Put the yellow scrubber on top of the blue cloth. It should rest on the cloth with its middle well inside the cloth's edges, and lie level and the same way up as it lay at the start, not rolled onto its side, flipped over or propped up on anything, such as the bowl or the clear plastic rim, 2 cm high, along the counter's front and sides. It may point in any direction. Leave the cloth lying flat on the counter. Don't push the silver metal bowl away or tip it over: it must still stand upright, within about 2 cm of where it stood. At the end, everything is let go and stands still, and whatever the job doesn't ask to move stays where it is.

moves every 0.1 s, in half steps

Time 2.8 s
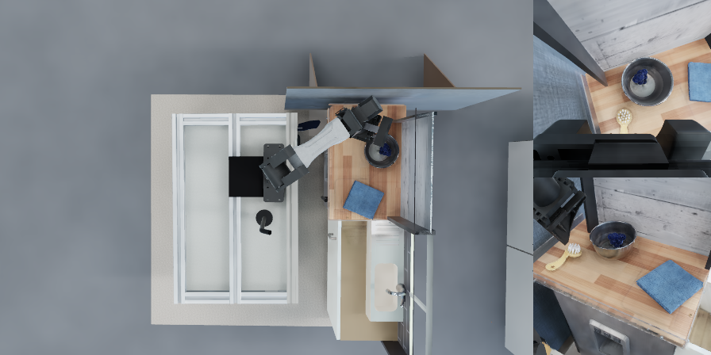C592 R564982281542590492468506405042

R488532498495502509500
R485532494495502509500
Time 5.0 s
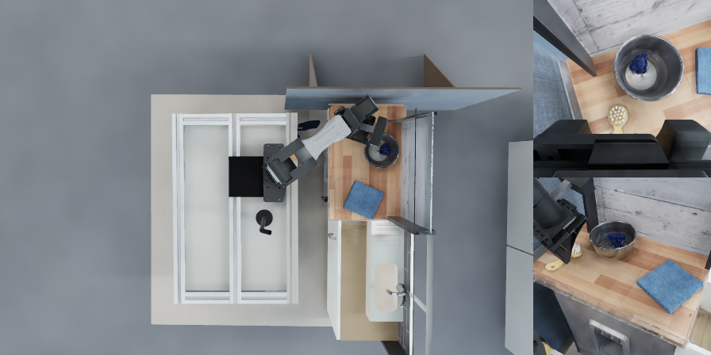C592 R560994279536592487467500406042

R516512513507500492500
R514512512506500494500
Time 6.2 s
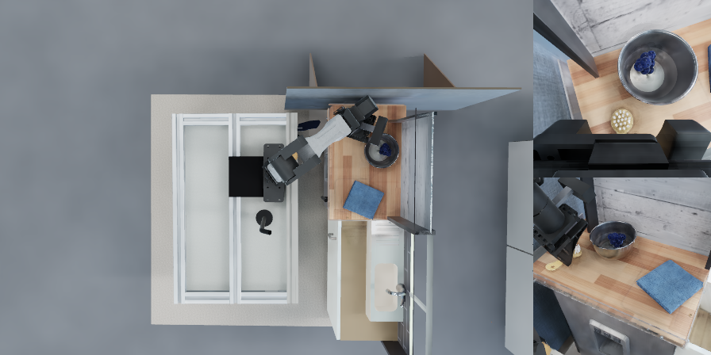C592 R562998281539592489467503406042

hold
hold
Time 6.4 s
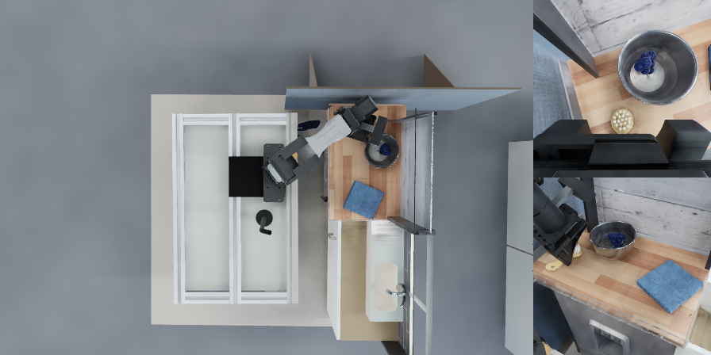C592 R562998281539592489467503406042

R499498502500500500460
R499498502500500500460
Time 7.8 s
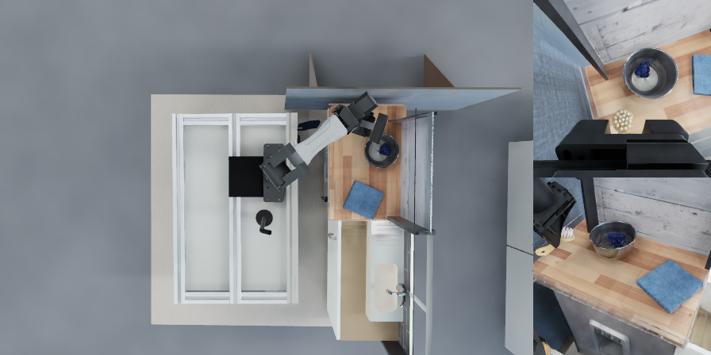C592 R560984283541591492468506405013

R472460485495502504490
R482484483494504506490
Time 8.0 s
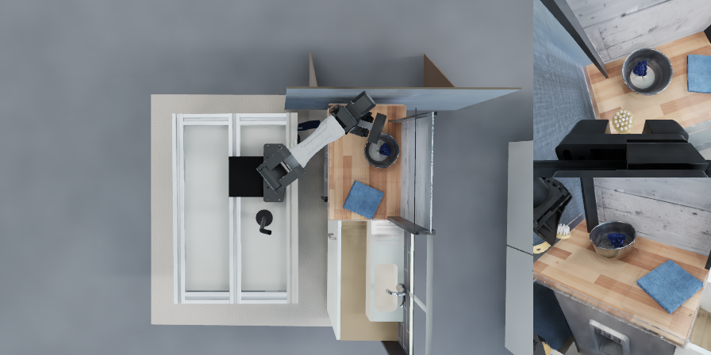C592 R559982283540591492468506405013

R490488485495502504490
R496486491
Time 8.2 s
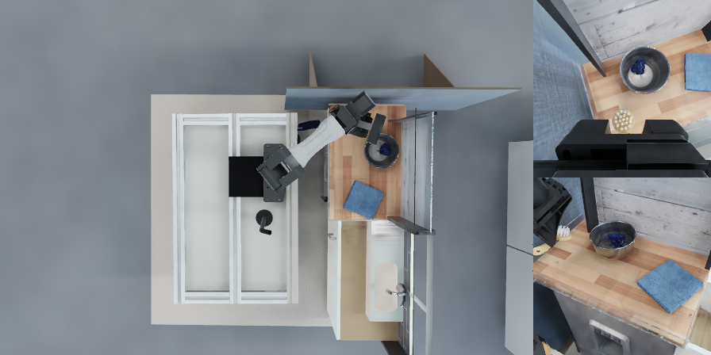C592 R557982282539592490468504405013

R499486493
R502486496
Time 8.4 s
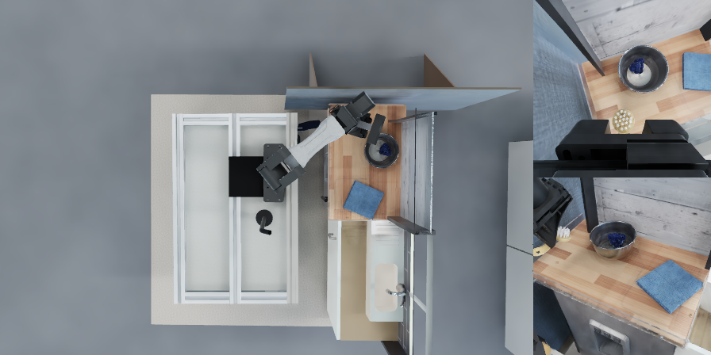C592 R557982281538592490468503405013

R504486497
R504490497
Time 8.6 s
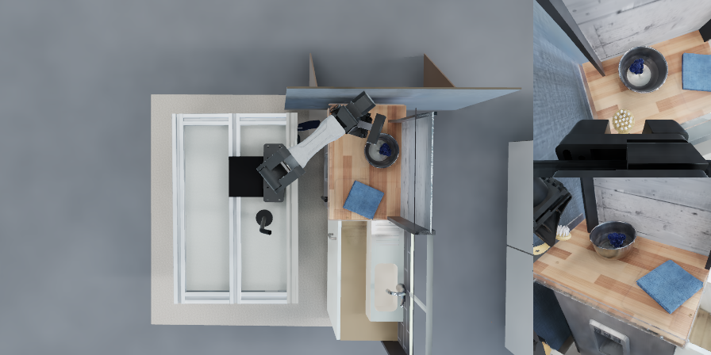C592 R557981281538592490468503405013

R504494497
R503496499
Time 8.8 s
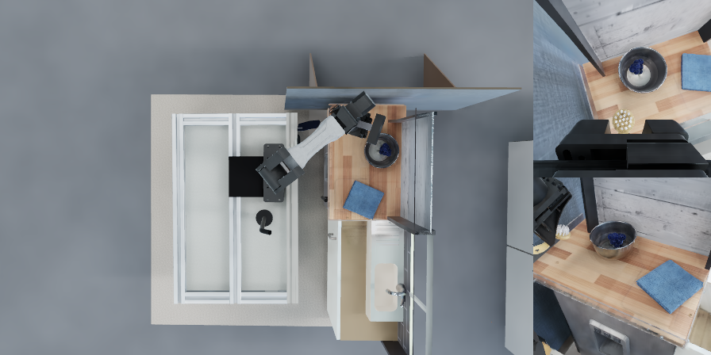C592 R557980281538592490468503405013

hold
hold
R499500477499494497490
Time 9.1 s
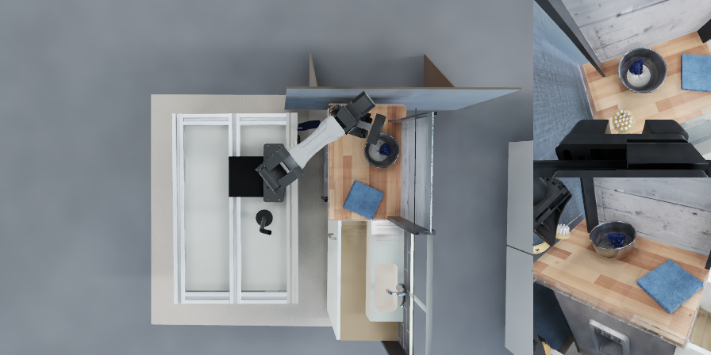C592 R557980281538592490468503405013

R495502454499488497490
R496504427498480499490
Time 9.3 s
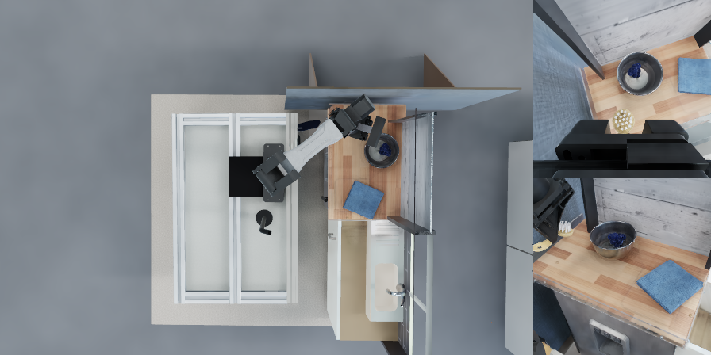C592 R557978278541591491468504405013

R493516412496474503490
R495522413497466505490
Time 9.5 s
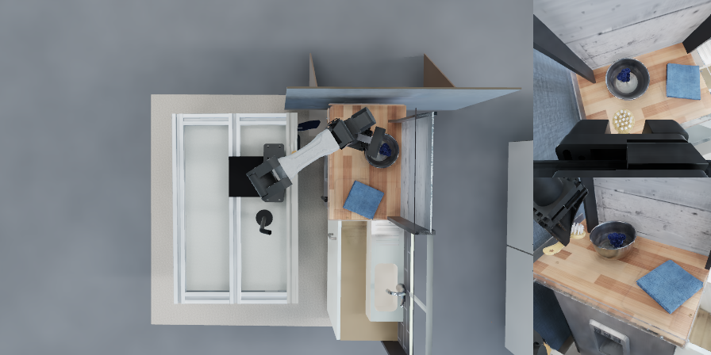C592 R557977269541591490470503405013

R496524445500468504490
R502520451502464505490
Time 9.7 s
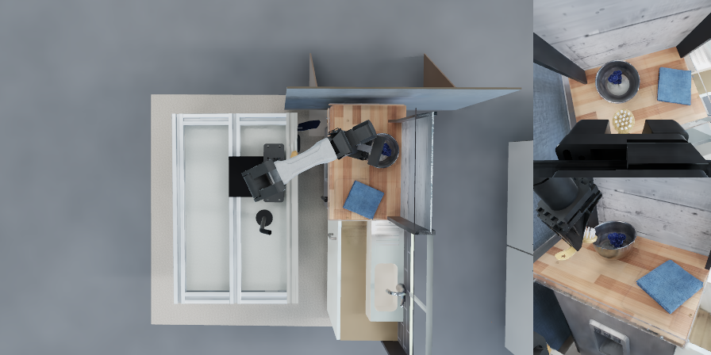C592 R557977263541591491475502403013

R506520447503462504490
R510520432503460504490
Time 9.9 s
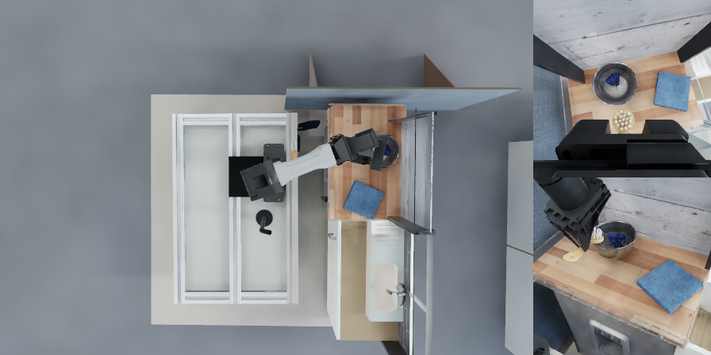C592 R558977257541591493480502402013

R505520448501466503490
R507520454504462502490
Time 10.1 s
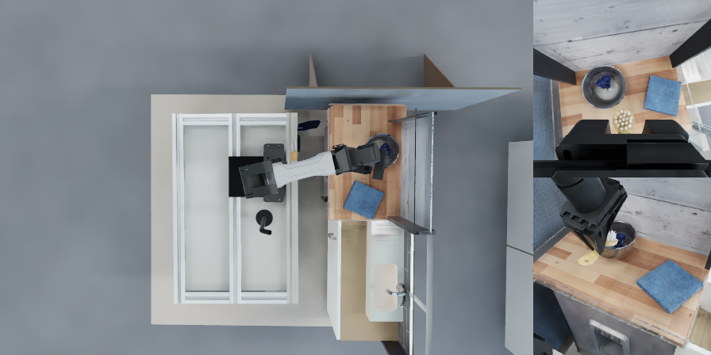C592 R559977251540591494484501401013

R512522449504460502490
R517522432504458502490
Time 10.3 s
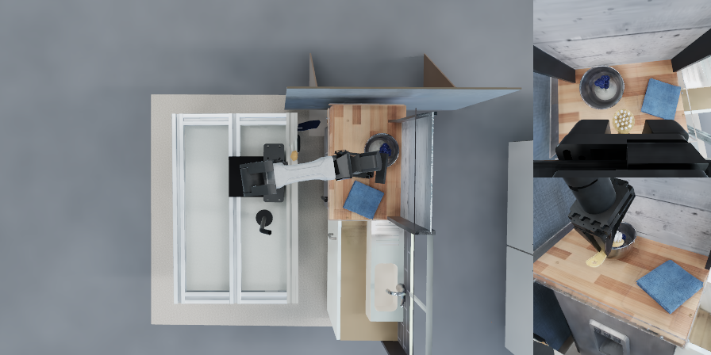C592 R560977246540592497490501401013

R513522450502464501490
R519526456504460500490
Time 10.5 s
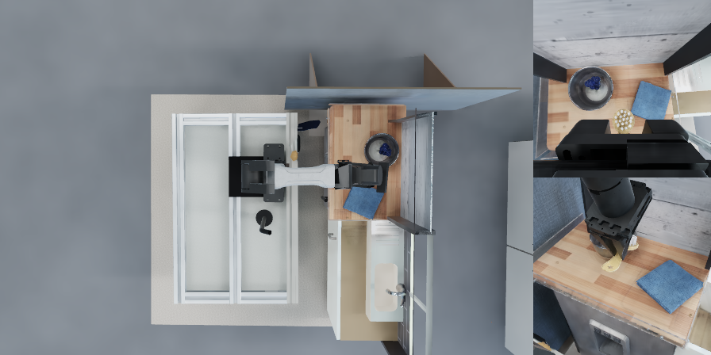C592 R561977240540592498495501400013

R528530454504458500490
R535532437504458500490
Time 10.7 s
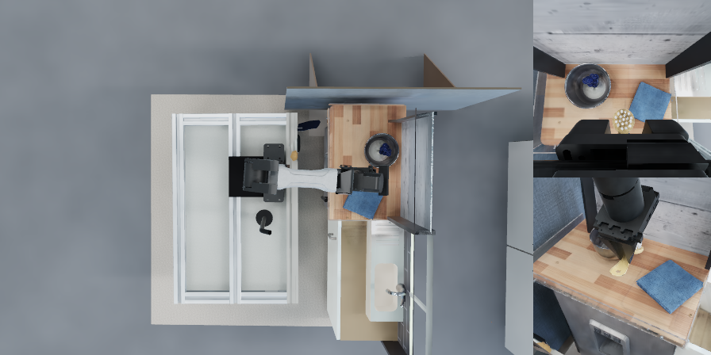C592 R561978237539592501500501400013

R536522451504466497490
R545522456504462493490
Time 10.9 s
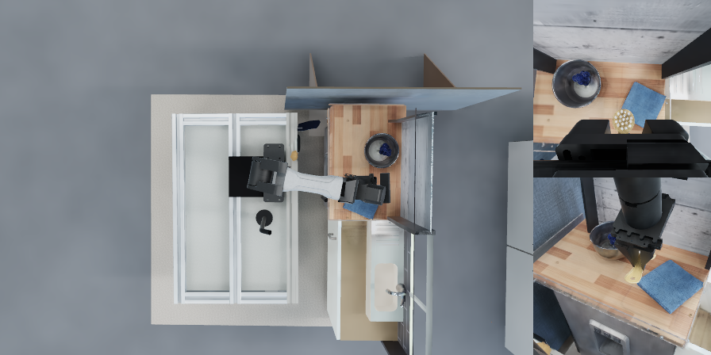C592 R562980230536593504506502400013

R551528453504460493490
R551538444504462493490
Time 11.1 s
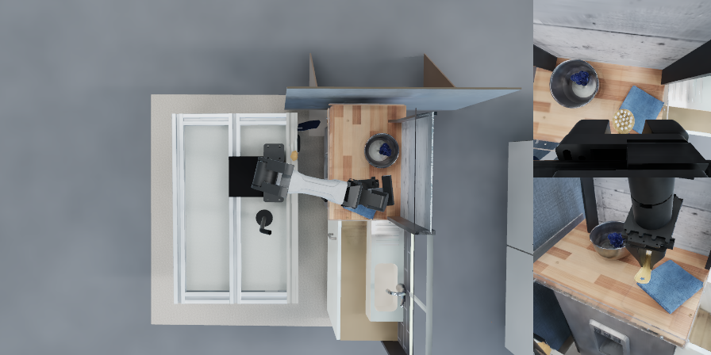C592 R564982226535593507513503401013

R545536452502468492490
R540540469503474490490
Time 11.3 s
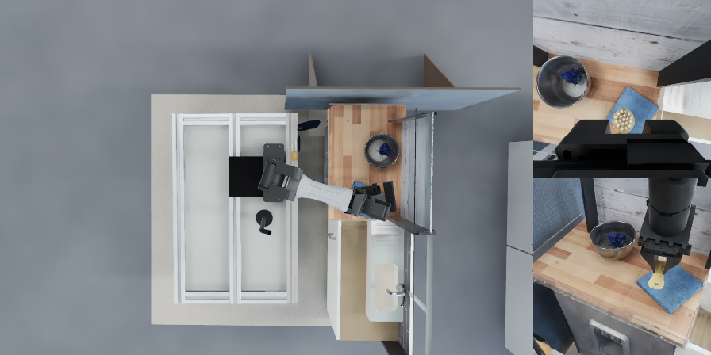C592 R566984222535593509517503401013

R538542484503478490490
R537546486505484491490
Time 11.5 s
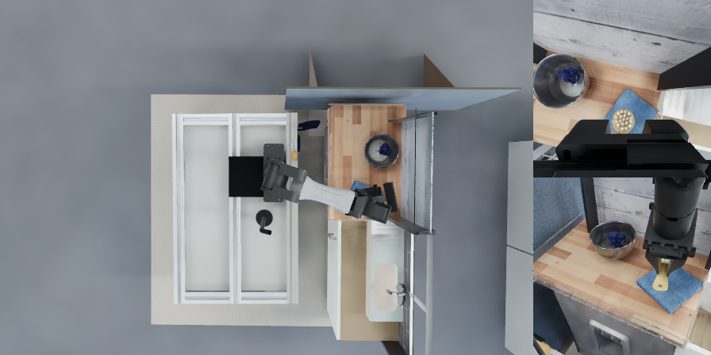C592 R567986220535593510522503402013

R534546489504488493490
R528542490504492493490
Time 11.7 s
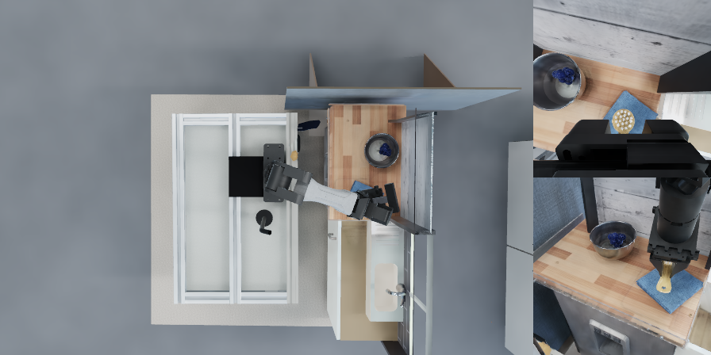C592 R569988219535593511523503403013

R524538493504492493490
R519538494503494495490
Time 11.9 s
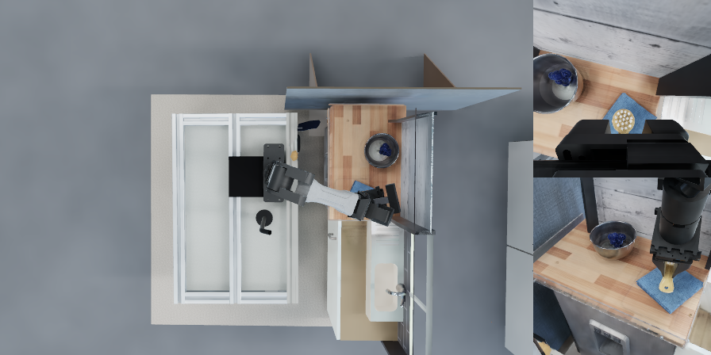C592 R570989218537592511523502403013

R515540494505494496490
R511542497505494498490
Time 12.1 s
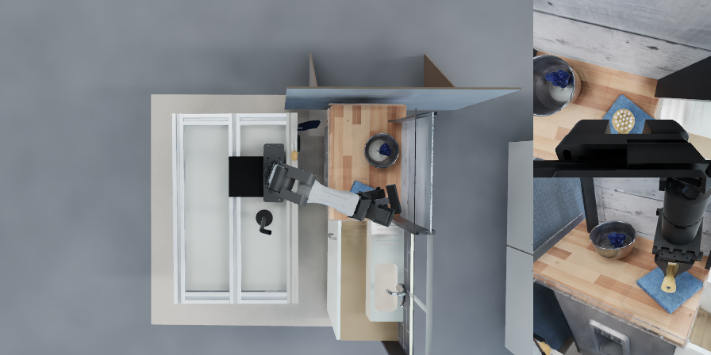C592 R571990218537592510524501403013

R508544498505494498490
R504540500506494501490
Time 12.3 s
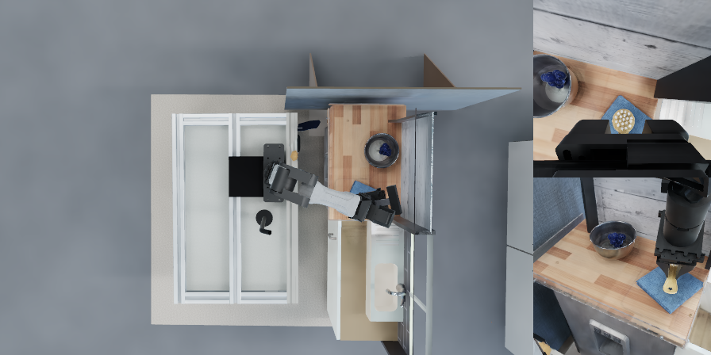C592 R572991217537592510523501403013

R503536504507494499490
R502532505507494499490
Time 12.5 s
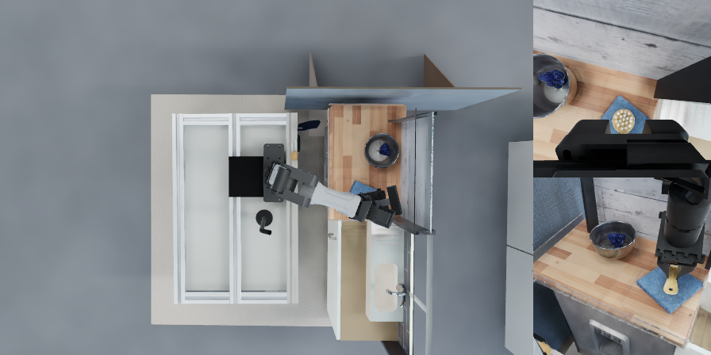C592 R572992217537592510524501403013

R502530505505494498490
R501530507504494500490
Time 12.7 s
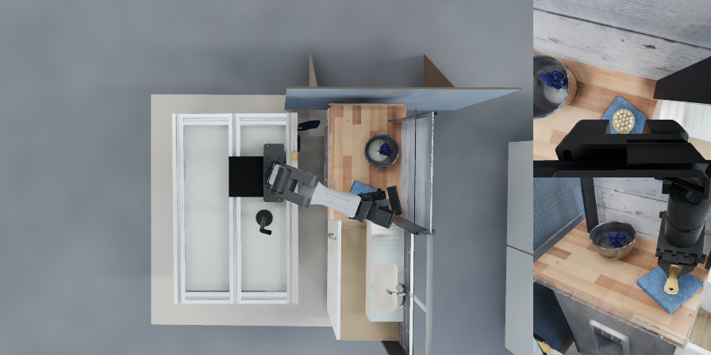C592 R573992217538592510524501403013

R499530506506494501490
R496528507506496501490
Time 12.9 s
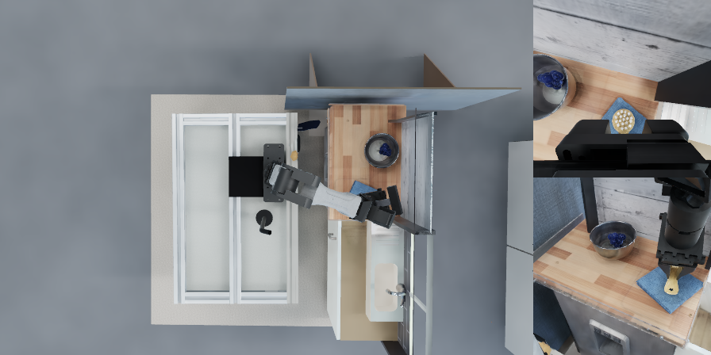C592 R573993217538592511525501403013

R494520506
R496510503
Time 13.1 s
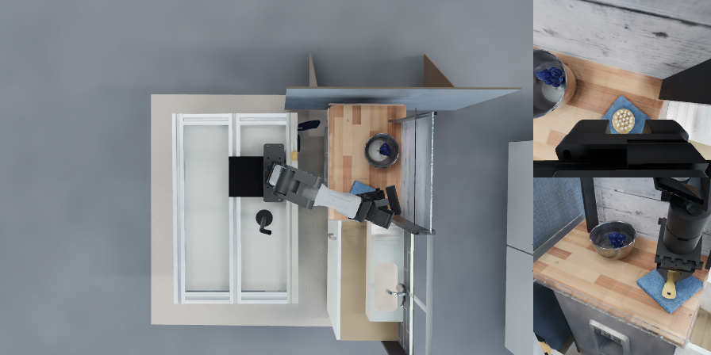C592 R572995218537592513526504403013

hold
hold
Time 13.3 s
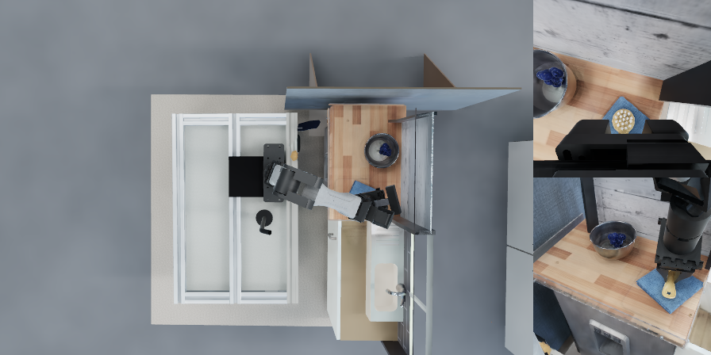C592 R573995218538591514526504404013

hold
hold
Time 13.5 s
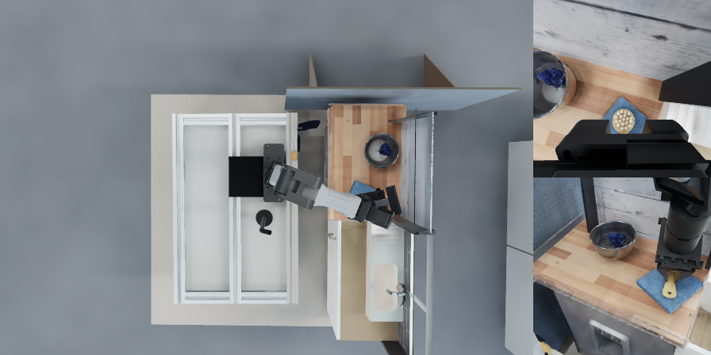C592 R573995217538591514526504404013

hold
R497502501499500502536
R497502501499500502536
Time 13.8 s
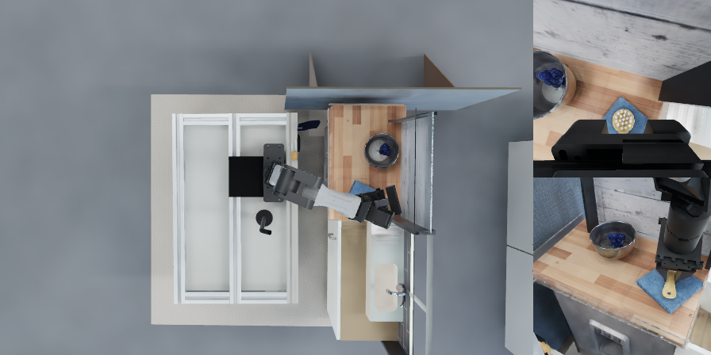C592 R573995217538591514526504404028

R497502501499500502532
R497500501499500502510
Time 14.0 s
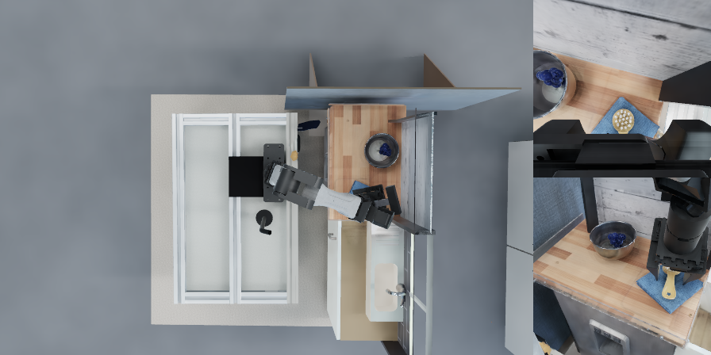C592 R573995217538591514526504404050

hold
hold
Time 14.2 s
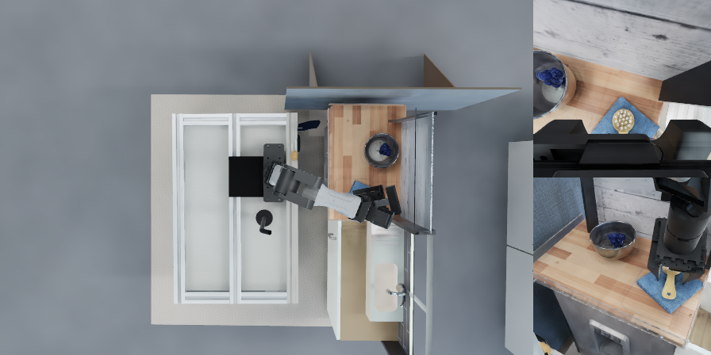C592 R573995217538591514526504404048

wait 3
R497488501
R496474498
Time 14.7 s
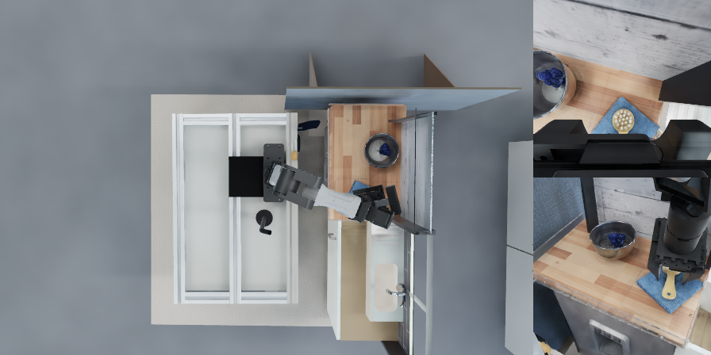C592 R572995218538591514526504404048

R496448498
R496424498
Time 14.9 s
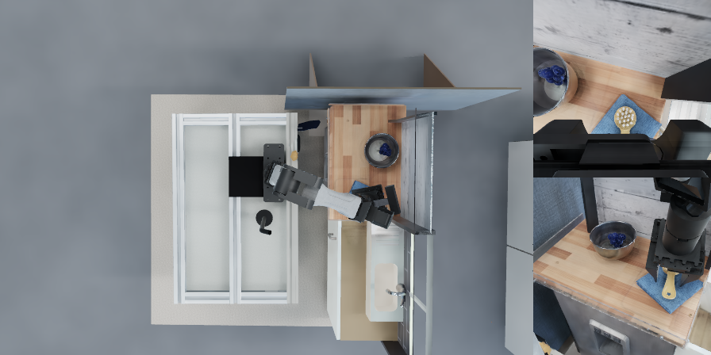C592 R571995218535592515526506404048

R493388492
R486364488497500494500
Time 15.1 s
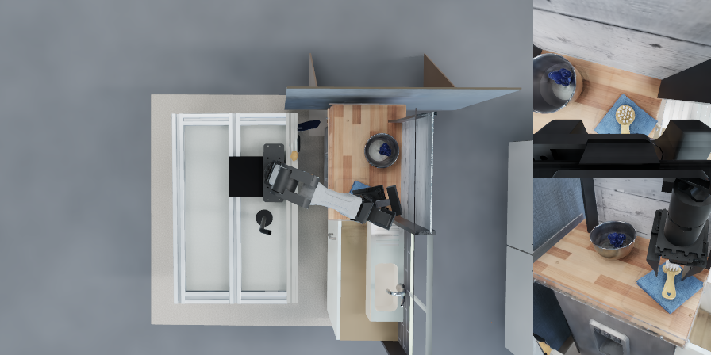C592 R571988218536592515526505404048

R483390489497500494500
R483430493
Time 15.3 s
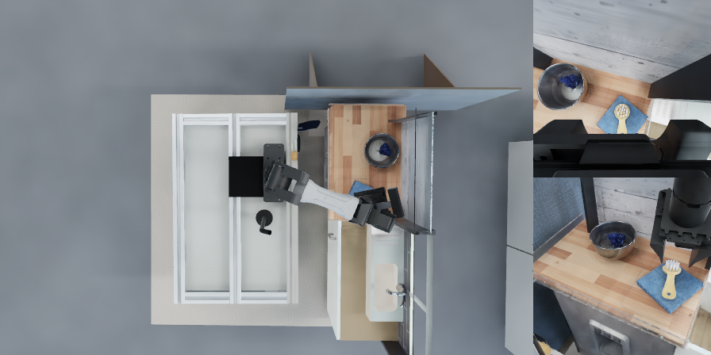C592 R572980216539591513526503403048

R481468501
R485480503
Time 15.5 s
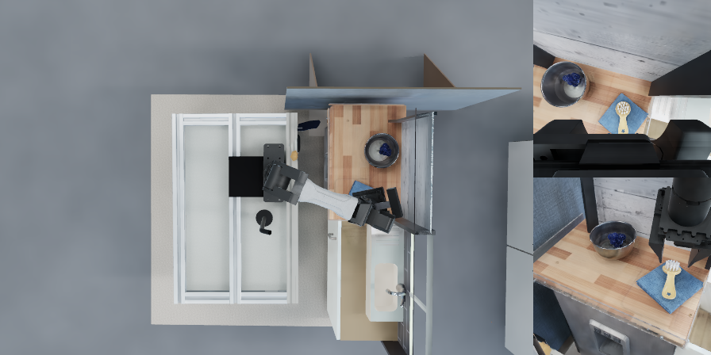C592 R570980217537592513526504403048

R494478499
R499478497
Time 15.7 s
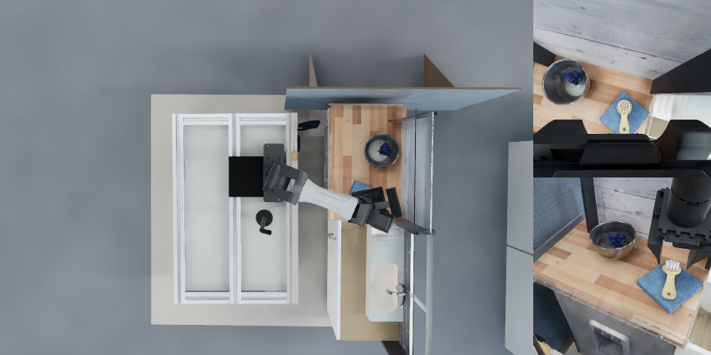C592 R569980217536592514526504404048

R502476496
R506478497
